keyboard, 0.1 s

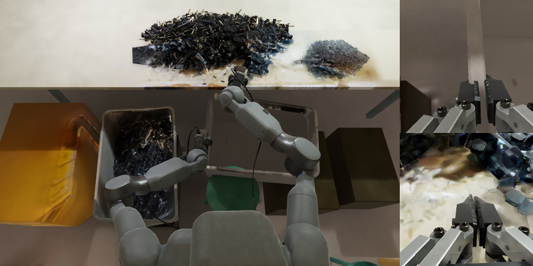R 193 1039 785, 26 57 78, 95 -1 -31, 5. L 16 1272 550, 14 71 69, 99 -8 -12, 5. Camera 1046, -1 91 40, 100 1 0

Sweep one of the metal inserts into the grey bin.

L> a9 w1 x5
